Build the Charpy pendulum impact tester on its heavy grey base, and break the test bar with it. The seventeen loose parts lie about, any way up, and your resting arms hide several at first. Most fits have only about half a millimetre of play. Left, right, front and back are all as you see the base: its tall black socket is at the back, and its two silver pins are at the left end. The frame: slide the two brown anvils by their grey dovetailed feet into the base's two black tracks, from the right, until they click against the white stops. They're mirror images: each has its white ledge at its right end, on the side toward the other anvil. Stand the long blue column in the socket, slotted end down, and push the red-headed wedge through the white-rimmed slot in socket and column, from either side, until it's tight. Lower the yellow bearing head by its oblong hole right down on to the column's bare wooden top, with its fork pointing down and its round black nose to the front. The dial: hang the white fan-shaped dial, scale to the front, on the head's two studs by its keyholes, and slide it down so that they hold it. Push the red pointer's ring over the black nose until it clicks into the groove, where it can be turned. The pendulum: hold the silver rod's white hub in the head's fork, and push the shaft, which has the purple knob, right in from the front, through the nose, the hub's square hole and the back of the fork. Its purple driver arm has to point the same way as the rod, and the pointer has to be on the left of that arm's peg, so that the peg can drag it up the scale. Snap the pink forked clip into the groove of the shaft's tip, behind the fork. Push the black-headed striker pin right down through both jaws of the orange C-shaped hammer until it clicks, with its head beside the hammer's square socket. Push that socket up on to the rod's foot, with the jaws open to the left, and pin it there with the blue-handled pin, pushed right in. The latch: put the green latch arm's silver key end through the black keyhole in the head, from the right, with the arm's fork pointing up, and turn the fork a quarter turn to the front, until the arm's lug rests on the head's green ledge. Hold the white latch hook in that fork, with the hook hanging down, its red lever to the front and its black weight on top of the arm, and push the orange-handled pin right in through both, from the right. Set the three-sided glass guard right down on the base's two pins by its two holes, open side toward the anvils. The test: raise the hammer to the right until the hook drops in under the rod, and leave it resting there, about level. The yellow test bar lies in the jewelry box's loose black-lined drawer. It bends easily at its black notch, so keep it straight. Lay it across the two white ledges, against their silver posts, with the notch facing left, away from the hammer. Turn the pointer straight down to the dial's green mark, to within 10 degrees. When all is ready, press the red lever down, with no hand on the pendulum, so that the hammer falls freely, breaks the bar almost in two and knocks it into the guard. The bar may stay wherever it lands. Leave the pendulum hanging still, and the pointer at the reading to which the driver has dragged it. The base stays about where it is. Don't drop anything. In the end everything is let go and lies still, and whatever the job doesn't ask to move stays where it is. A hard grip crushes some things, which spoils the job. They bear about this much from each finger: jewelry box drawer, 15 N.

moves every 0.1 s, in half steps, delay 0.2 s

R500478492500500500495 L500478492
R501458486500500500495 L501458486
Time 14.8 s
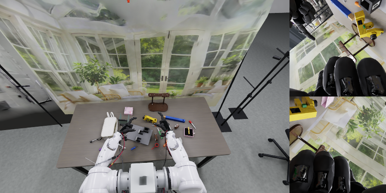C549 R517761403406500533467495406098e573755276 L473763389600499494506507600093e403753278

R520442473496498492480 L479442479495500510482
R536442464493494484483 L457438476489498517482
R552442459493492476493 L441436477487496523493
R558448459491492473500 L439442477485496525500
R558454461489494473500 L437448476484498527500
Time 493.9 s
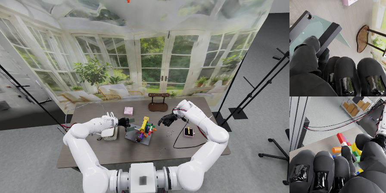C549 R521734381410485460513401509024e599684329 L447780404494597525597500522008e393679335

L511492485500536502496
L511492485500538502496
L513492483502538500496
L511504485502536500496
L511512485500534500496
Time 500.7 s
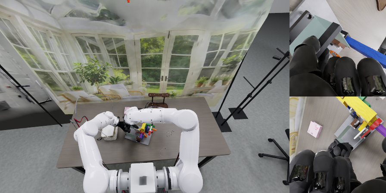C549 R470729379553583517581456461072e548649341 L451784396507597525595501470008e403685342

R486554491506480494500
R488554493506482494500
R482562499510478497500
R488556491506484496500e487534517
R488556491506484496500e487536517
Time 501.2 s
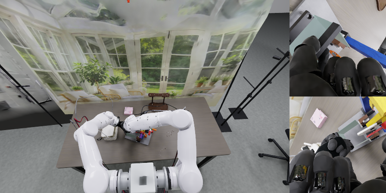C549 R465743379550578537587457476072e543654344 L451784396507597525595501470008e403685342

R482564497508478496500
R488556491504484496500
R490556493506486496500
R484564499510480497500
R490558493506484496500
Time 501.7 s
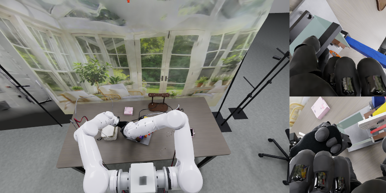C549 R461757378545574550588455486072e538662348 L451784396507597525595501470008e403685342

R490554493506486496500
R486550499508484496500
R488554495506484496500
R494532498504490498500e492526506
R496528498502492498500
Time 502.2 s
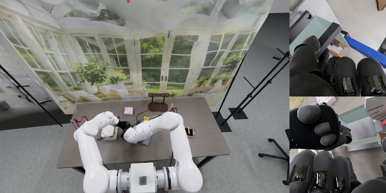C549 R458768377539569561589454495073e533668349 L451784396507597525595501470008e403685342

R494526500502492498500
R494528498504494498500
R494522498504494500500
R496520498502494500500
R498516500502496498500
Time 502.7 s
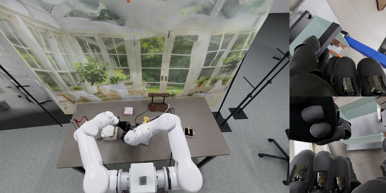C549 R456776377535565567588453501073e530673350 L451784396507597525595501470008e403685342

R496516500502496498500
R494516500502494500500
R496514500
R500508500
Re506512504
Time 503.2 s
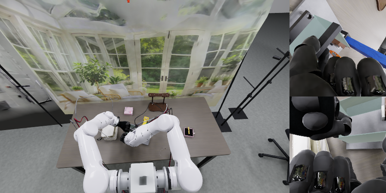C549 R455780377532564570588452504073e528675350 L451784396507597525595501470008e403685342

Re506510504
hold
hold
hold
L500504500
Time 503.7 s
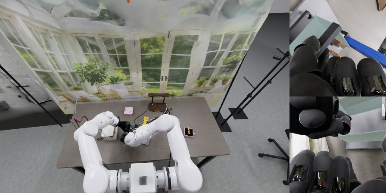C549 R455780377531564570588452505073e528676351 L451784396507597525595501470008e403685342

L500506500
L500508500
L502508500500498500496
L502506500
L502504498
L502504498
hold
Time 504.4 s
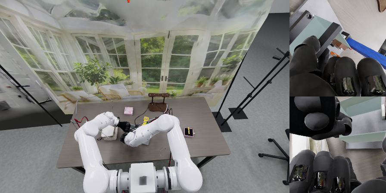C549 R455780377532564570588452504073e529677351 L451786396507597525596501471008e403687342

L502504500
hold
L502504500
L502504500
L502506500
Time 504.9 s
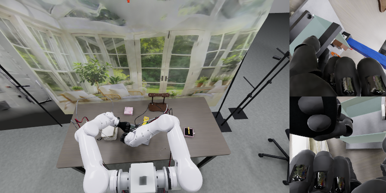C549 R455780377532564570588452504073e529677351 L451787396506597525596501471008e403687342

L500506500
L500508500
L502508500
L502508500
L502508500
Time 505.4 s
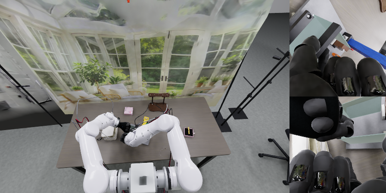C549 R455780377532564570588452504073e529677351 L451788396506597525596501471008e404689342

L502508500
L502508500
L502506500
L500506500
L500504500
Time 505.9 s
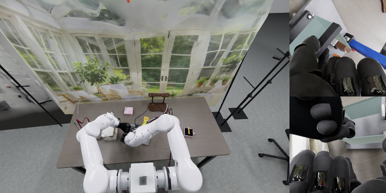C549 R455780377532564570588452504073e529677351 L451791396506597525596501471008e404690342

L502506500
L502506498
L500500500
hold
hold
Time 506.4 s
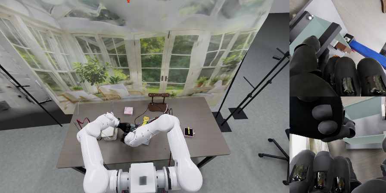C549 R455780377532564570588452504073e529677351 L451791397507597525596501471008e405691343

hold
L500500500500500500517
L500500500500500500517
L500500500500500500511
hold
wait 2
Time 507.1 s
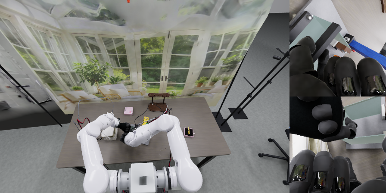C549 R455780377532564570588452504073e529676351 L451791397507597525596501471019e405691342

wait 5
R509486484 L500484498
R518472469 L500468496
R519478447495504510461 L496450498
R518492435491510518461 L494440496
R516518427487514525484 L494434498
R510534428482516529500 L496432498
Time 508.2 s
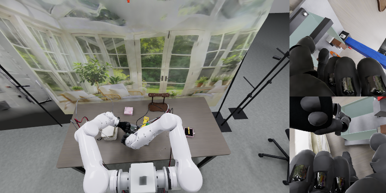C549 R458777370530566568590456502042e533675351 L452784396507597525596501471019e403685341

R512542431480518529500 L496432500
R510542434482518529500 L498432500
R511540439482518529500e540570506 L498460500
R513540443480518529500e544572502 L498486500
R517538451480518529500 L496500498
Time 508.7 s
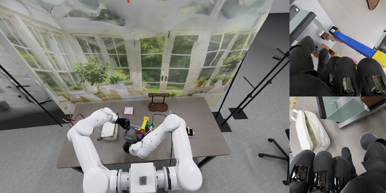C549 R459783355520581555598481492033e541685353 L452768396507596525596501471019e399675338

R517536455480518529500 L496502498
R518532463480518529500 L496502498
R520528469480518529500
R521526475480520529500
R521526477480520529500
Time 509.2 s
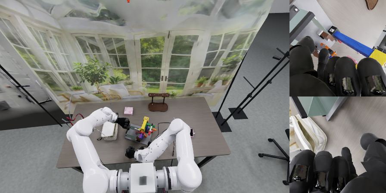C549 R462790346503592540597506478033e552700352 L451768396507597525596501471019e399673338

R521524481480518527500
R523524487480520527500
R523522491480520529500e573564452
R524522493480520529500e577566442
R526520499480522529500
